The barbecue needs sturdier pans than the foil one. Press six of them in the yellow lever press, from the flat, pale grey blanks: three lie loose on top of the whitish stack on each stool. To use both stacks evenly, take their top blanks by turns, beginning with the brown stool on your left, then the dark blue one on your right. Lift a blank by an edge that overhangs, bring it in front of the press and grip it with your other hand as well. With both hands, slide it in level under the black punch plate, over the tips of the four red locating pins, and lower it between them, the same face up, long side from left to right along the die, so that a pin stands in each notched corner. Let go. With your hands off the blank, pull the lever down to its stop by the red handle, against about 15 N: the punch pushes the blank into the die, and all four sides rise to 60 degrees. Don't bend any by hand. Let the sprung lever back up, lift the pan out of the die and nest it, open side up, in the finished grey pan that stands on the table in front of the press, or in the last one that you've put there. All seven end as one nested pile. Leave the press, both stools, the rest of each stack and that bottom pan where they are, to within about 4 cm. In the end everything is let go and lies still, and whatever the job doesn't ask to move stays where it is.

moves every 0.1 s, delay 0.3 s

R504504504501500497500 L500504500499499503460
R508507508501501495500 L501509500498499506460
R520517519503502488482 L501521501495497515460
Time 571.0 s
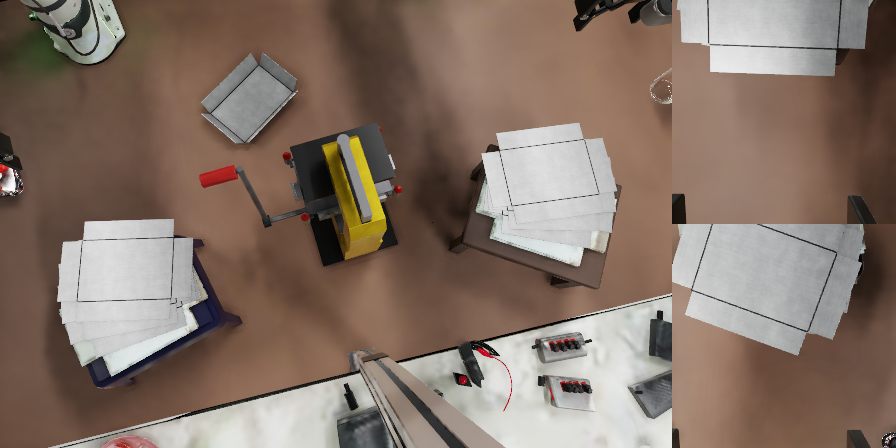C578 R373657303504600500407503463087e337605417 L607659368497600505402498482088e591604482

R529526528503503482482 L503532501491496522460
R537535541504505476485 L505543504488495529465
R541541550505506472495 L506549508486494534474
R542544557505506469500 L505551511485493536483
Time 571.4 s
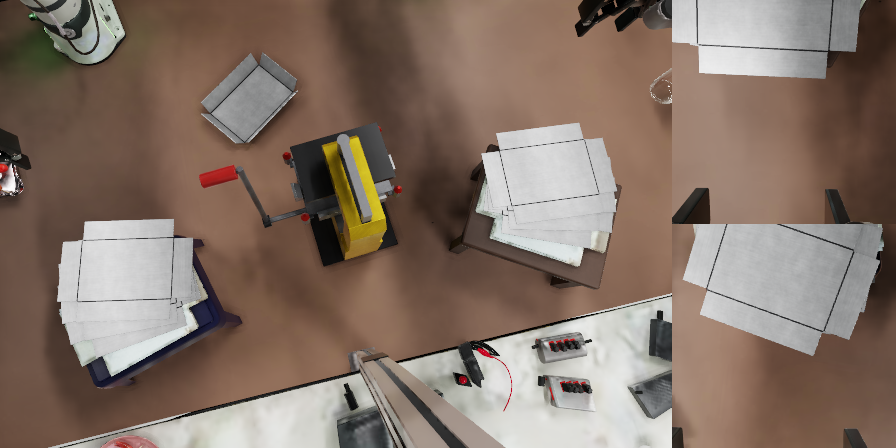C578 R377659305510599502407510463080e337605418 L606662367489599503403490480062e592604482

R542546560504506468500 L503552512484492537492
R542546561504507468500 L501552511483492537500
R543546562504507468500 L500551509483492537500
R544546561504508469500 L501551506484492537500
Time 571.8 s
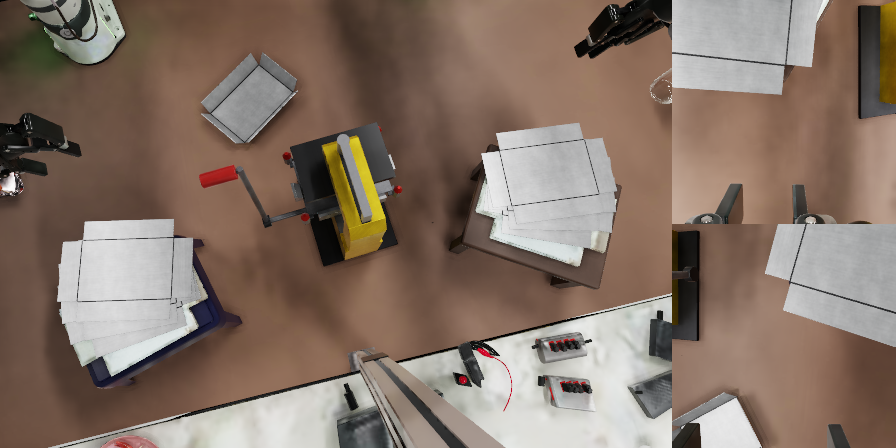C578 R392671316538592509413539470069e335604426 L609676367456589490414454477031e595603484

R544545560504508469500 L503552503484491537500
R543545559504508469500 L504552502485492537500
R543544557504508469500 L505551501485493538500
R542543556504508469500 L507549499485493536500
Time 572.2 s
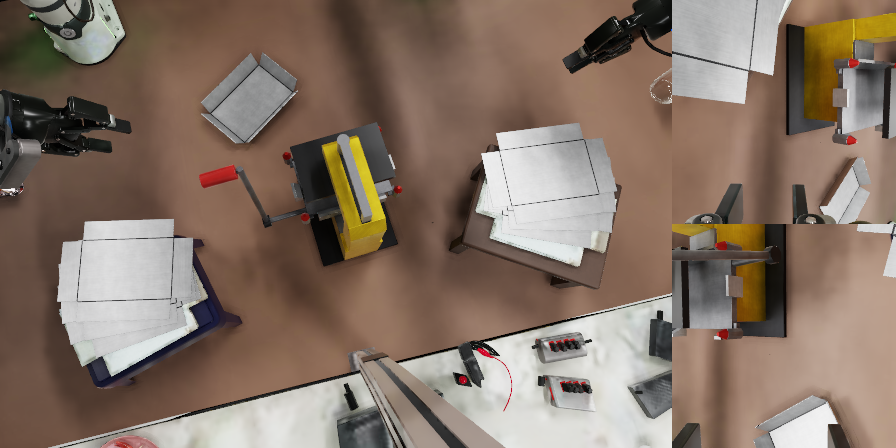C578 R408684332567573512429568479069e333603435 L610692370427562472441422481031e599605482

R542543554504508469500 L510549496485494535500
R542544551504508470500 L514547490487495528500
R544545549505507470500 L519544485490496523500
R541541544505506471500 L522537478493498514500
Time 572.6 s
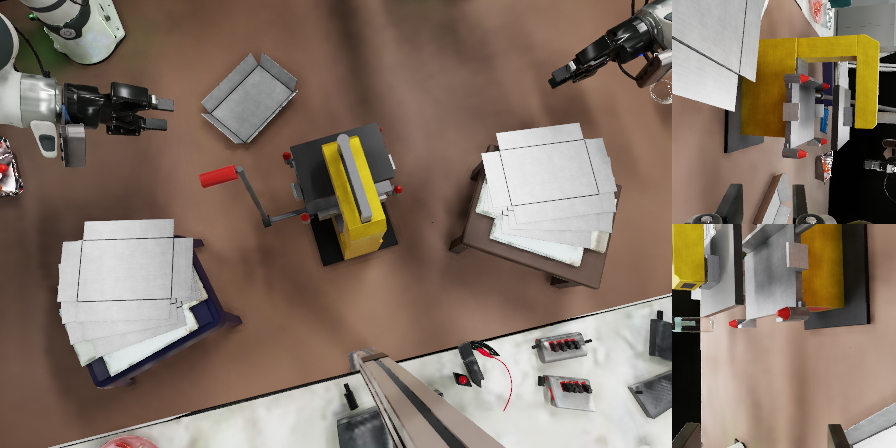C578 R423697349588546511455589489069e333603436 L611708371413527458476404489031e610611467

R539538537504505473500 L523530475495500508500
R530530525503505480500 L519519478496502504500
R523523516502504485500 L515511482496502502500
R514512507500503491500 L509503488497502502500
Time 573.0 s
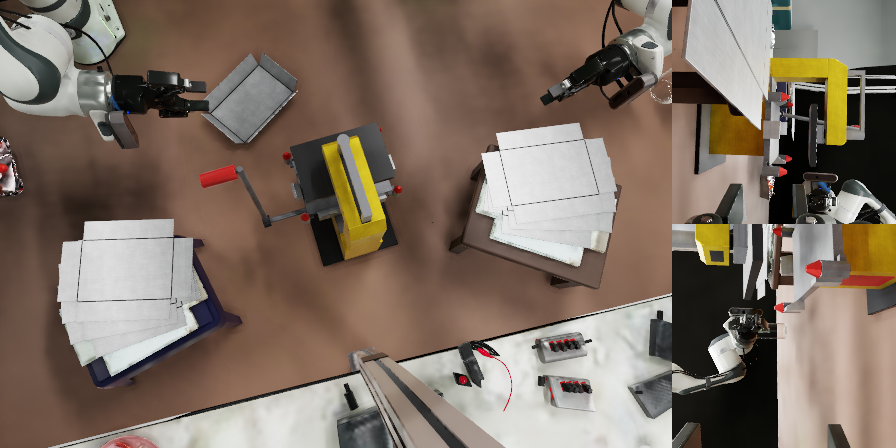C578 R436710365598517507483599498069e338604426 L615722369412504452497400496031e622625452

R509503502499502494500 L506498492497501502500
R506496498498501496500 L503496495497500502500
R505493498498501497500 L502495496
R504494498 L501495497
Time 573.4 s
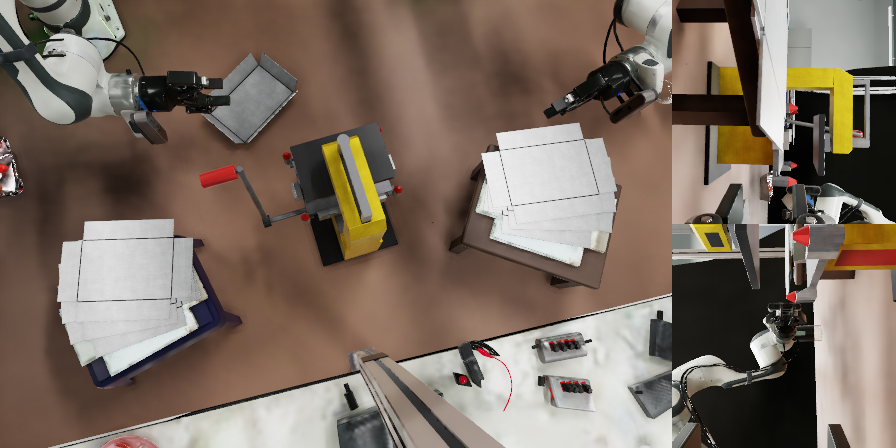C578 R442718371600503504497600501069e346608412 L619728365412502453499400498031e626632447

R503495499 L501495497
R503496500 L501496498
R502498501 L501498499
R501499501
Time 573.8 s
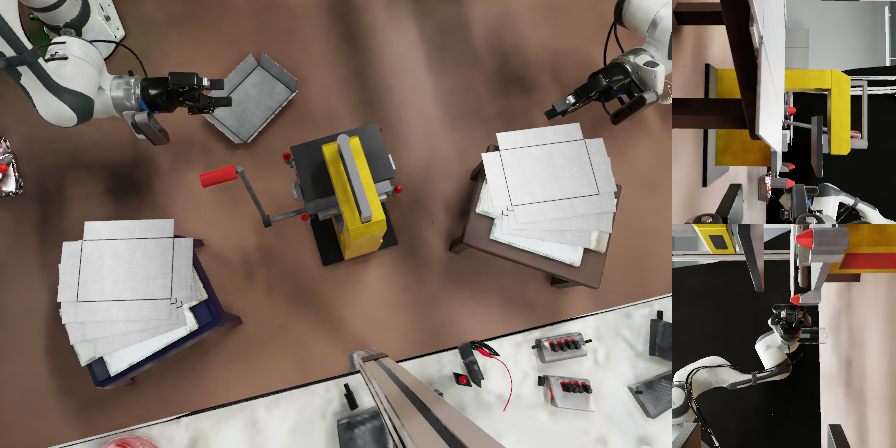C578 R443717370600501504499600501069e347608411 L619727364412501453499400499031e626633446

hold
hold
hold
hold
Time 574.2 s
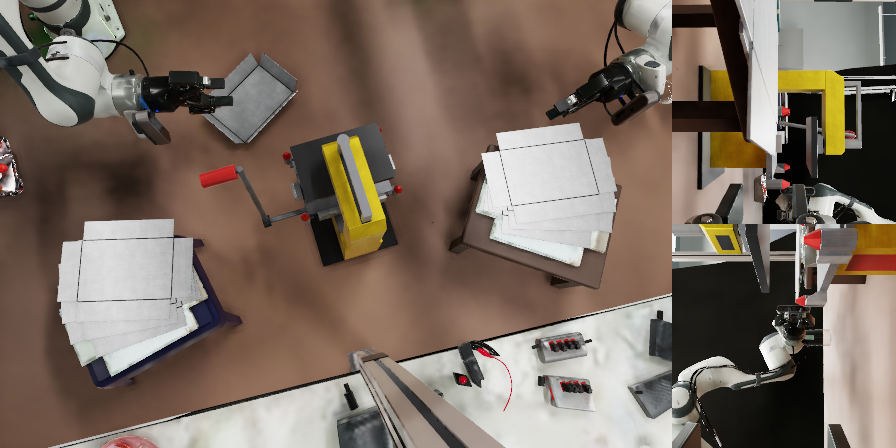C578 R443717370600500503500600500069e347608411 L620726364412499453500400500031e627633446

L500500495
L500500489
L500501478
L501502470501501499500
L501504469
L501506472504501499500
L501508481504500499500
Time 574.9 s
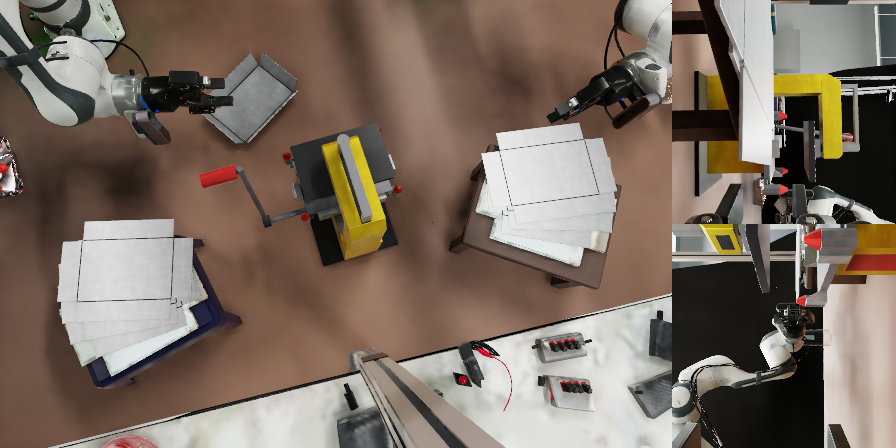C578 R443717370600500503500600500069e347608411 L620725361412498453501400502031e627634445

L501508488504500499500
L501507493504500498500
L500506495504500498500
L500505495504500499500
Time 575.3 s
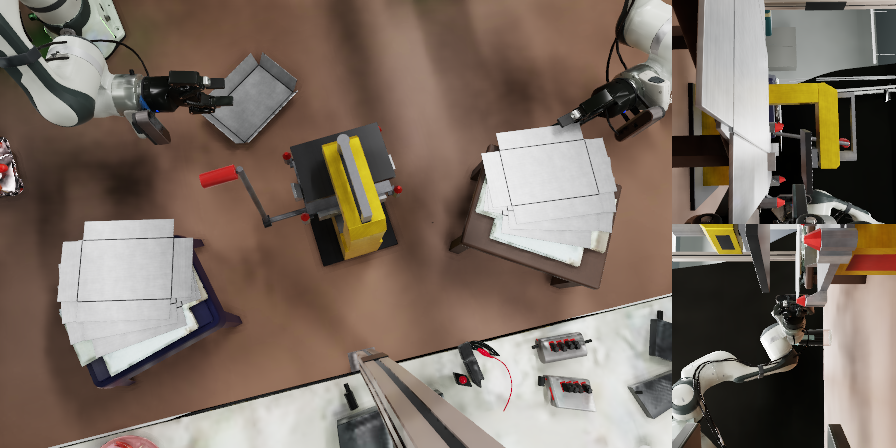C578 R443717370600500503500600500069e347608411 L620725354411497454501400503031e628637443

L499505496504500499500
L499505497504500499500
L499504498503500499500
L499502499
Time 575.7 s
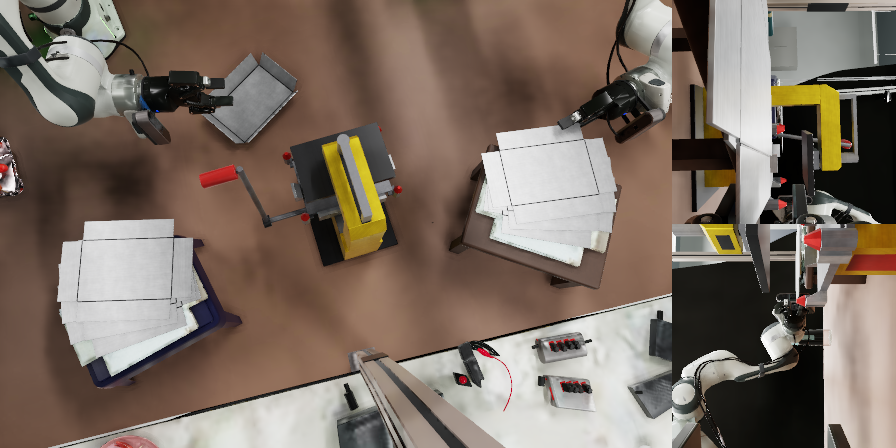C578 R443717370600500503500600500069e347608411 L620726354411498454501400503031e628638443

hold
hold
hold
hold
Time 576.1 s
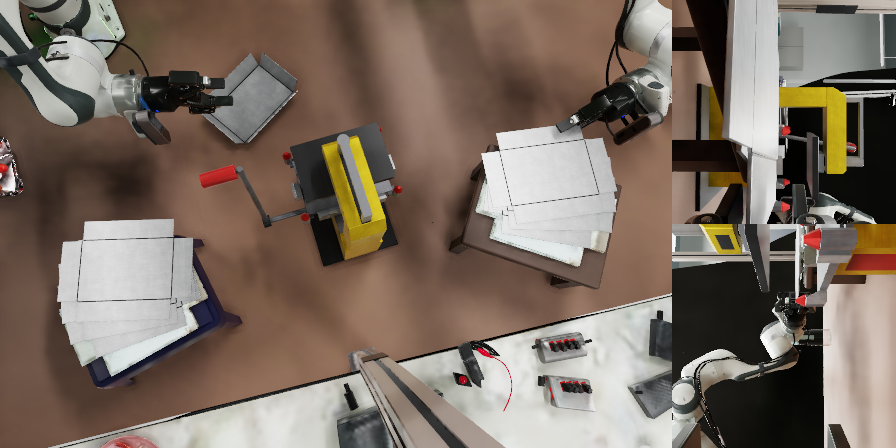C578 R443717370600500503500600500069e347608411 L620727353411500454501400500031e628638442

hold
hold
hold
hold
hold
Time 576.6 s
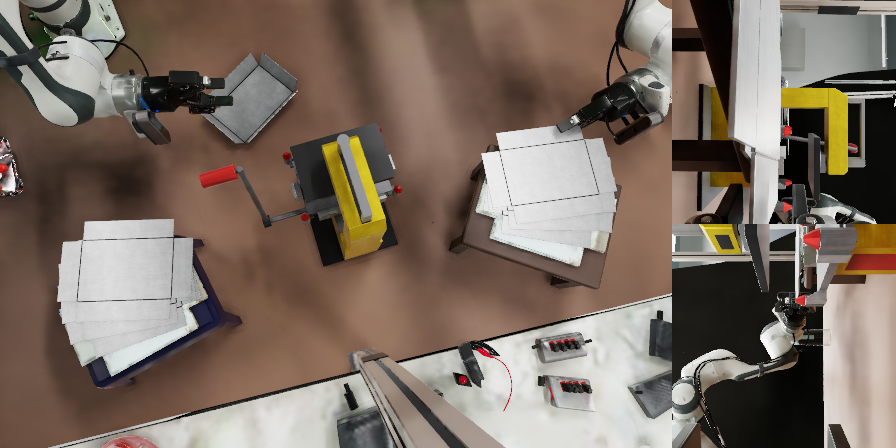C578 R443717370600500503500600500069e347608411 L620727353411500454500400499031e627638442

hold
L500499501499500500469
L500499501499500500469
L500499501499500500472
L500498501499500500482
L500498501499500500491
hold
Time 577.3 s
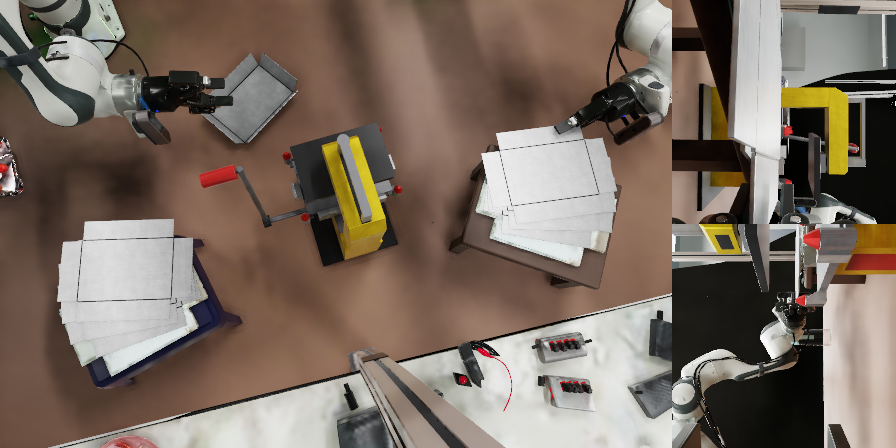C578 R443717370600500503500600500069e347608411 L620727353411500454500400499014e627638442

L500496501
L500493501
L497486503497500500497
L494479506496500500497
L482475519496501500497
L470472531496502500497
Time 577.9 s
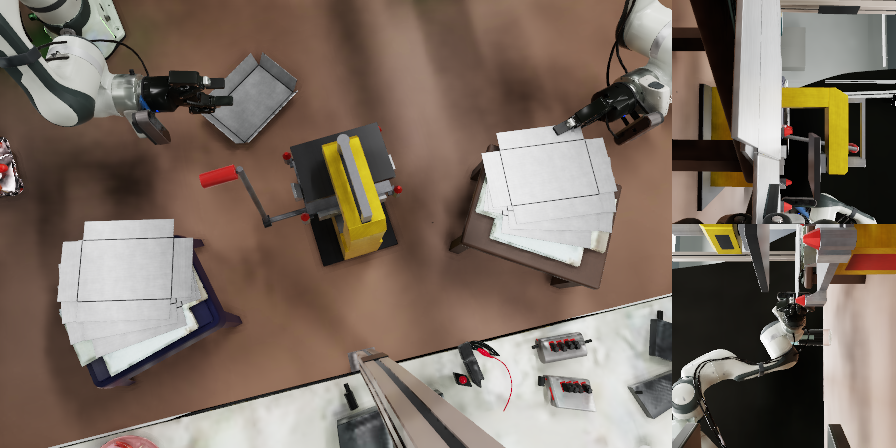C578 R443717370600500503500600500069e347608411 L620727353411500454500400499003e627637442

L453474549497504501497
L441477562497505500497
L434479571498505500497
L432480575498505500497
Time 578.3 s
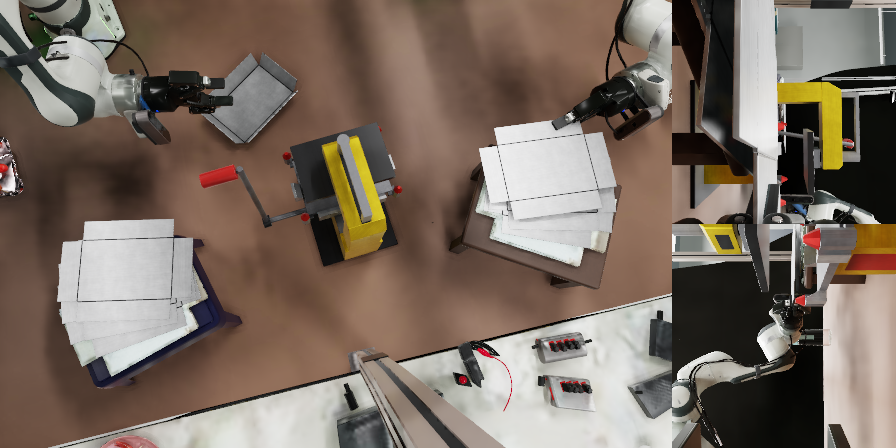C578 R443717370600500503500600500069e347608411 L617723356411499454500400501003e625634445

L431480575498504499497
L432481574499504498497
L432482574499504498497
L433482573499505497497
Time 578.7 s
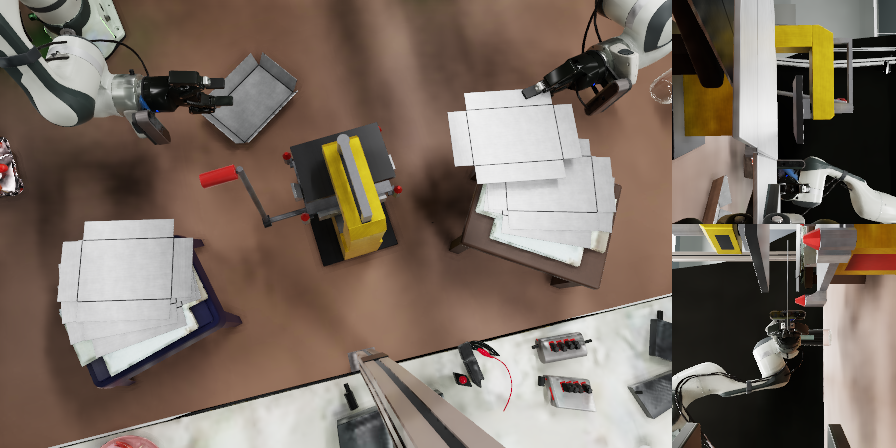C578 R443717370600500503500600500069e347608411 L599720373409497460502400502003e619624452

L432483569498504497497
L431484564498503497497
L425486549498501497497
L420488534498499497497
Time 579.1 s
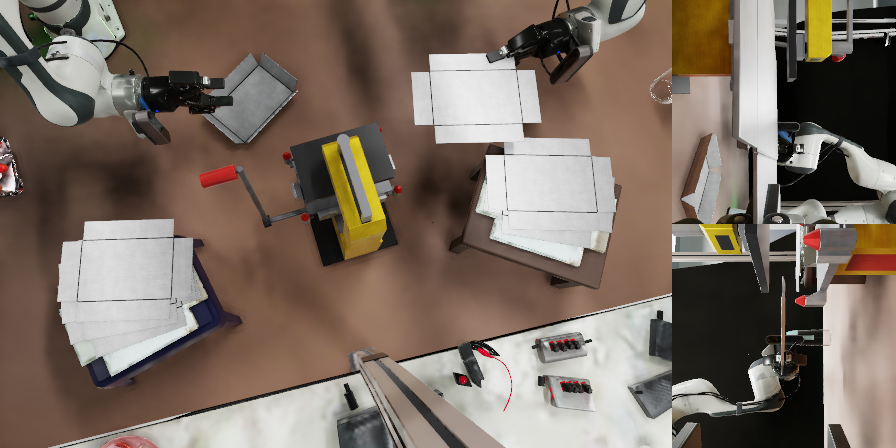C578 R443717370600500503500600500069e347608411 L580717393407496464503400502003e611614462

R502500503 L414490515498495497497
R504500505 L411492503498493497497
R509500513 L409494497498493497497
R514500520500501500500 L410495495498493497497
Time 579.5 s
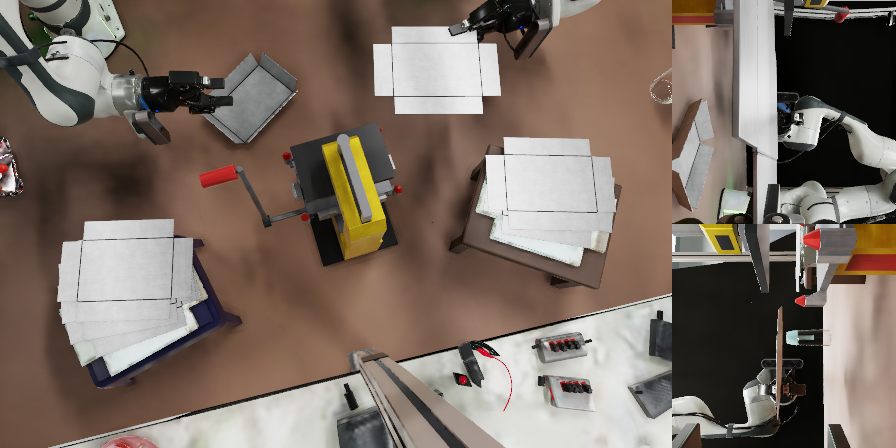C578 R443717370600500503500600500069e347608411 L559716406407497464503400501003e602608472

R520500529499502500500 L413496493497492497497
R524500536 L415496491497492497497
R524500539498502501500 L419497489497493498497
R524499540498502502500 L423498486498493498497
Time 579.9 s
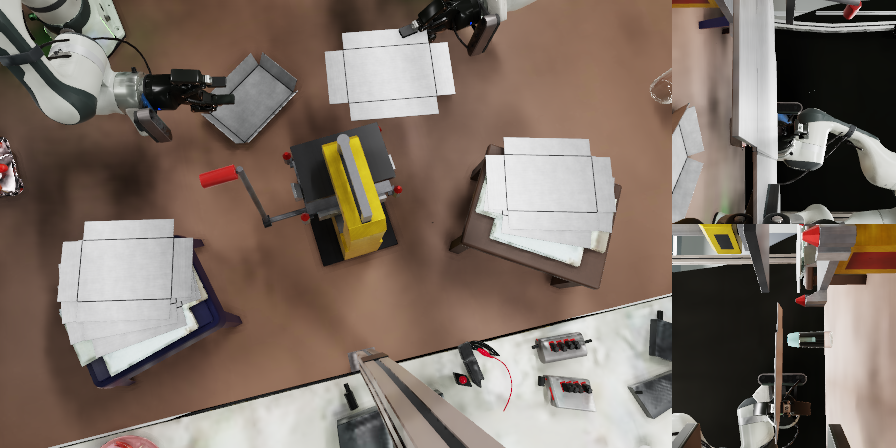C578 R445717372600499502501600501069e347608411 L532716404410497456502400501003e591605476

R524499537498502502500 L432499482498494499497
R525500535498502503500 L438501477498494499497
R528500528498501503500 L452503479498495499497
R531501523498501503500 L464504481499496499497
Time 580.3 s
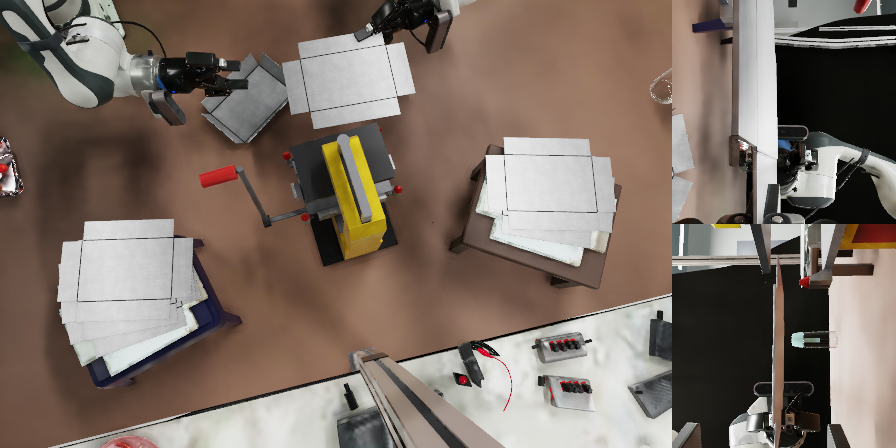C578 R452717382600497499503600500069e350608414 L508716402414498449501400502003e582605477

R536501515498500503500 L477503486
R542501508499499503500 L485501490
R543502504 L490499493
R543505502 L491498495
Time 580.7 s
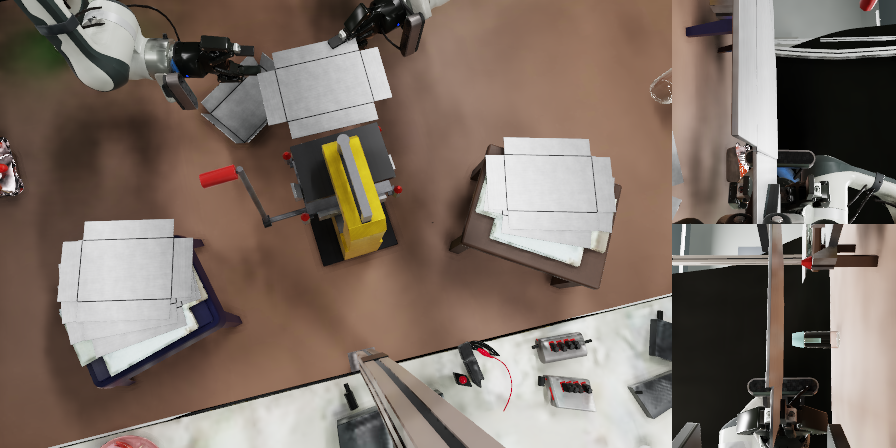C578 R459717389600497496503600499069e353608417 L496717397417499444500400502003e578606474

R535508502500499502460 L491497496
R529510503500499503460 L491496496
R521510503500499503460 L492497496
R515509504500499503467 L495498498
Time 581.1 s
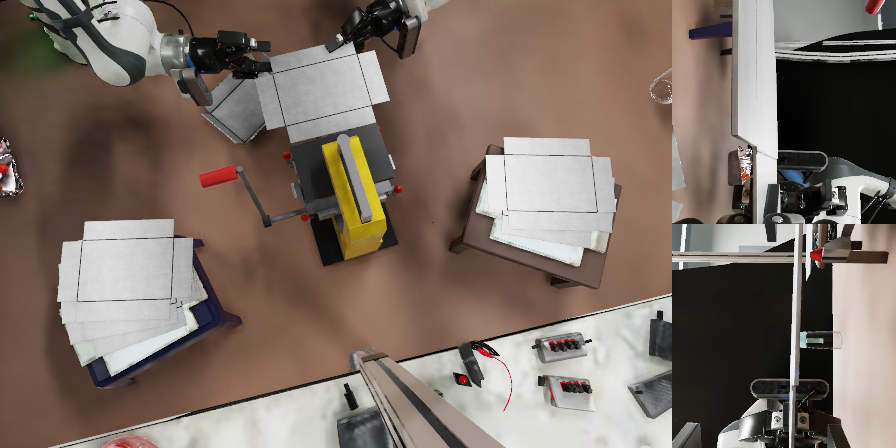C578 R468715390600497496503600498068e355608418 L495718396417499444500400502003e577607472

R512507504500499503476 L498499499
R510507505500499503485
R510506505500499503494
R510506505
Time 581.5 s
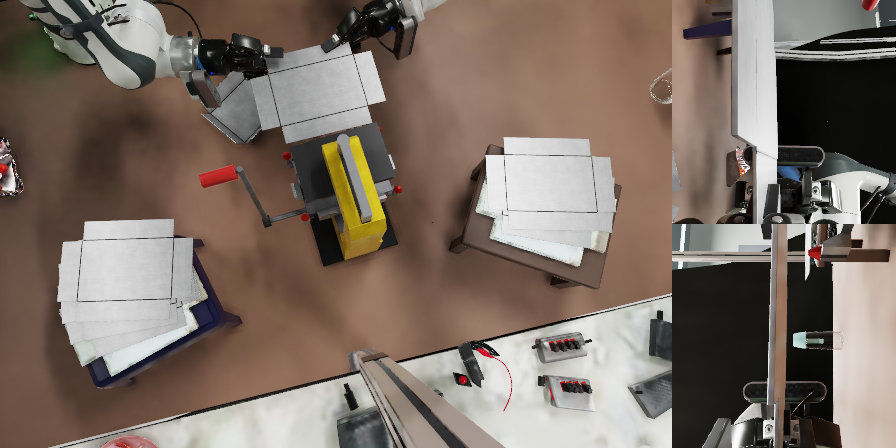C578 R472715389600497497503600498039e357610416 L493717395417499444500400503003e577607472

R509505505
R506504503
R503503501
hold
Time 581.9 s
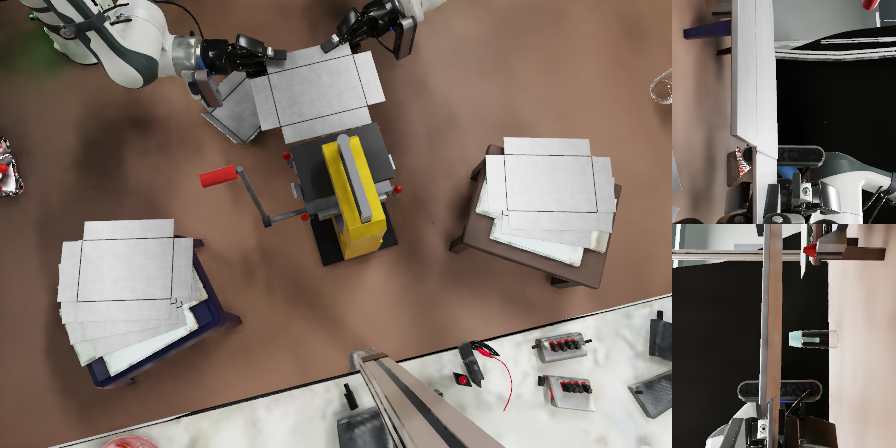C578 R473716390600499497501600499024e358610416 L493717395417499444499400503003e577607471

hold
hold
hold
hold
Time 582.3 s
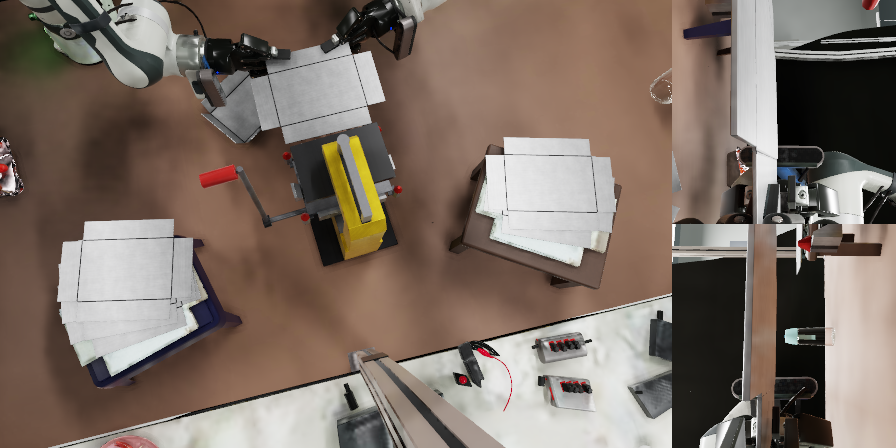C578 R474717391600500498500600499024e359610415 L493717395417499444499400503003e577607471

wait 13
R499499501500500499476
R499499501500500499476
R499499500500500499479
R499499500500500499488
hold
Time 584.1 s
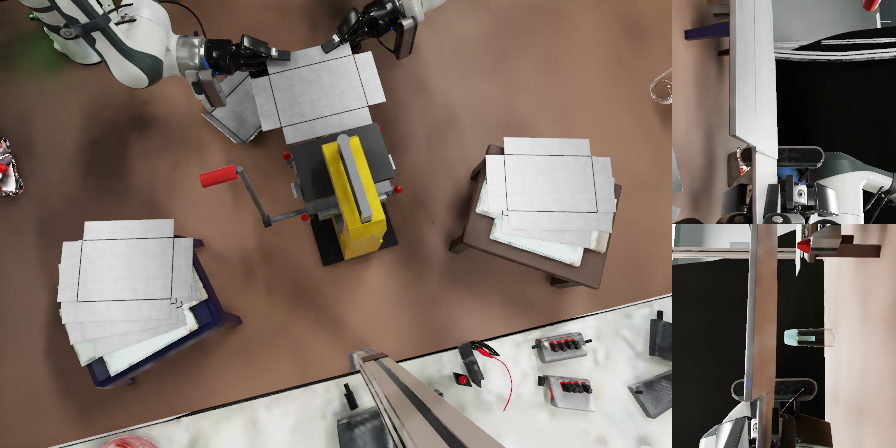C578 R474718391600500497500600499016e359610415 L493717395417499444499400503003e577607471

R500499500
R501500495 L501500495
R502500489 L502501490
R506500475 L506501475
R510501461500499500497 L510502462500499500497
R515504446500497500497 L514505447
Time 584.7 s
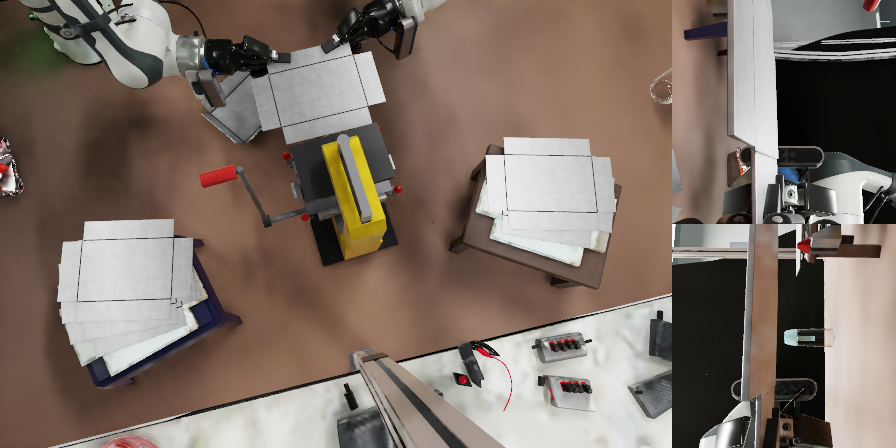C578 R474718390600500497500600499003e359610415 L493717395417499444499400503003e577607471

R518508435502497501497 L517508436502498500497
R520512430503497502497 L519512431503498500497
R521515429503497503497 L520515430503498500497
R520518433503497503497 L519518434503498500497
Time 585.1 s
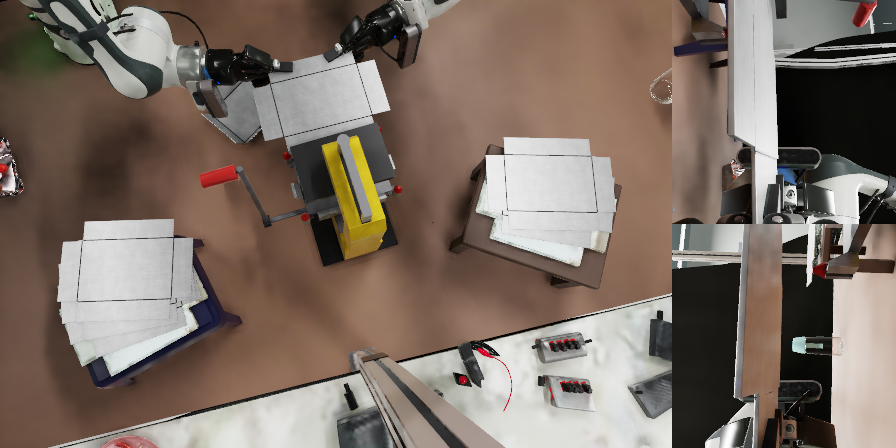C578 R476715381600497498503600496003e359612412 L495714386418497443499400506003e578608469

R520520436503498503497 L519520437503499500497
R518522444503498503497 L517522445503500500497
R516523451503499504497 L515522451503500500497
R513521462503499504497 L512521462503501500497
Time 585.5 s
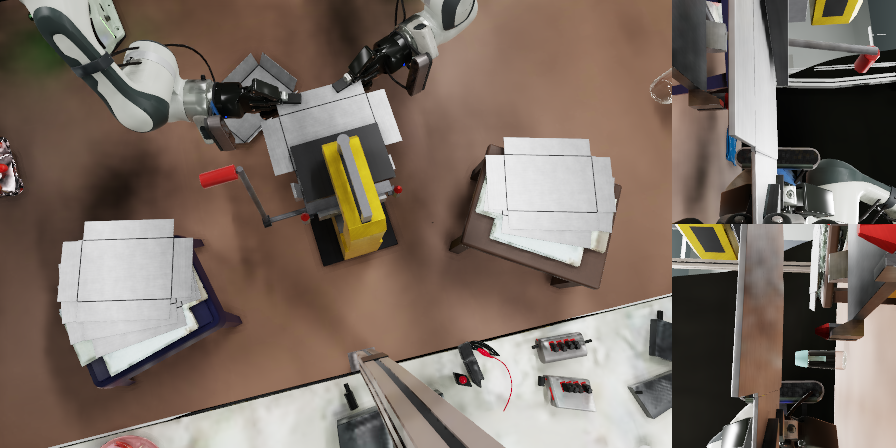C578 R481714365600497500503600496003e362616404 L499714370419497441499400506003e580611461

R510519471503499504497 L509519471503501500497
R507517481503499503497 L506516481503501500497
R505514488502499503497 L504514488503501500497
R504513493502499503497 L503512492503501500497
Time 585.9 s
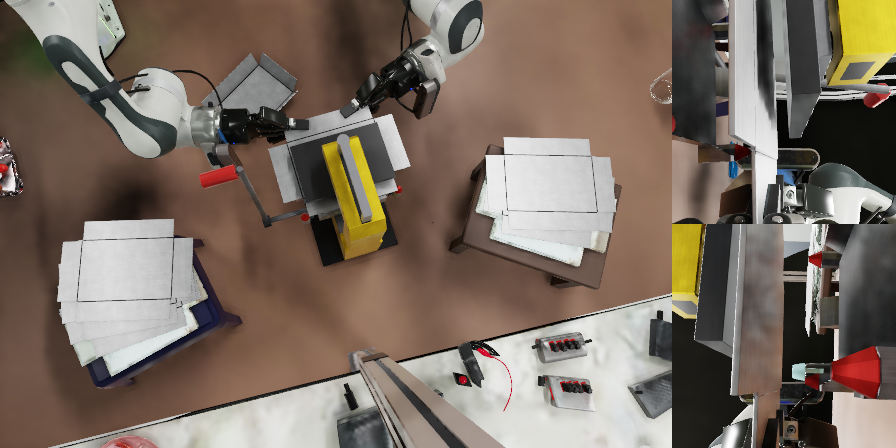C578 R485717350600497500503600496003e365622396 L504716356420497440500400506003e582615453

R503511495502498503497 L502511494503501500497
R503511495502498503497 L502510495503501500497
R503511496502498503497 L502510495503501500497
R503510497502499503497 L501509496
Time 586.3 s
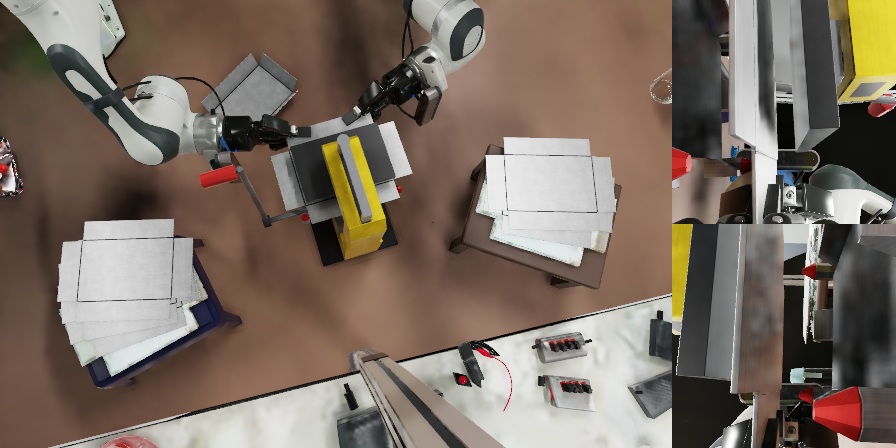C578 R486718348600497500503600497003e366623394 L505718353420497440500400506003e582617451

R502508498 L501508497
R501505499 L499505499
R500503500 L499502500
hold
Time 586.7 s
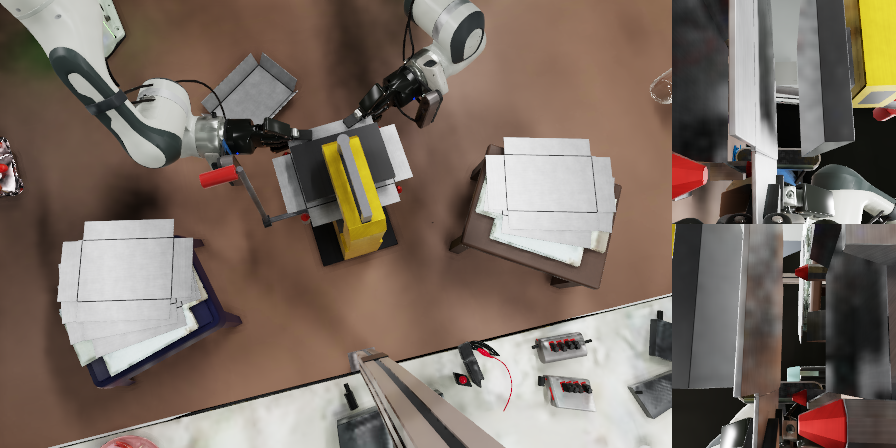C578 R487720347600498501502600498003e366624393 L505719352420498440500400504003e582618450

L498499501
R500499502 L498498501
R500499502 L498498501
R500498502 L498498501
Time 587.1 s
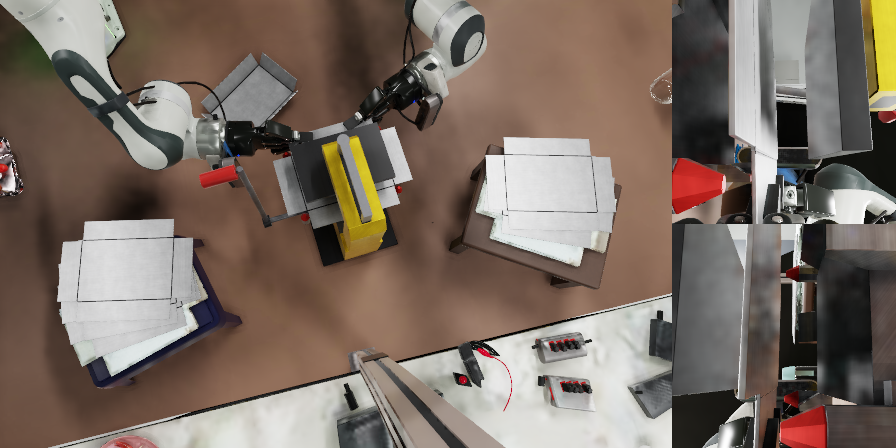C578 R487721346600500501500600499003e367625393 L505721352420498440500400503003e582619449

R500498502 L499498501
R500498502 L499498502
R500498502 L499498502
R500498502 L499498502
R500498502 L499498502
R500498502 L499498502
R500498502 L499498502
R500498502 L499498502
R500498502 L499498502
R500498502 L499498502
R500499502 L499499502
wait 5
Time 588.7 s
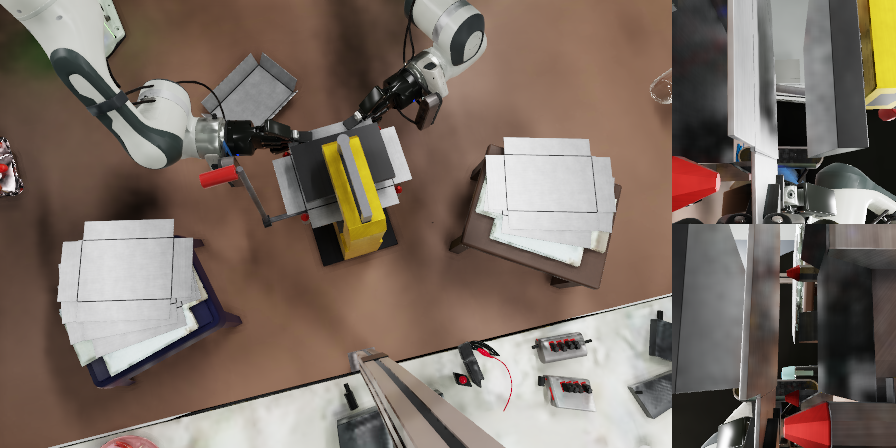C578 R486721346600500501500600499003e367625393 L505720352420498440500400503003e582618449

hold
R502503499 L500503499
R502506499 L501507499
R502510499 L501511499
R502514498 L501515499
R502516498 L501517498
R502516497 L501517497
R502516496 L501517496
R503515494 L502516495
R503515493 L502516494
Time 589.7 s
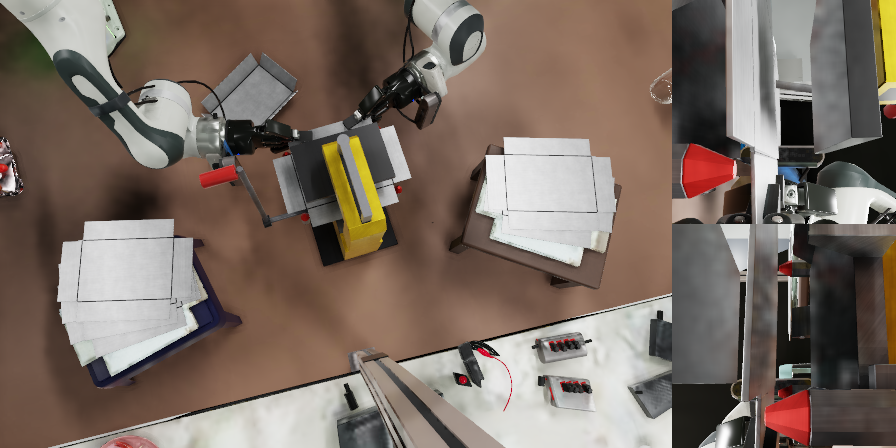C578 R486723348600501501499600500003e367625393 L505722353420500441499400502003e582619448

R503515494 L502516493
R502514494 L501515494
R502512494 L501513494
R501510495 L501511494
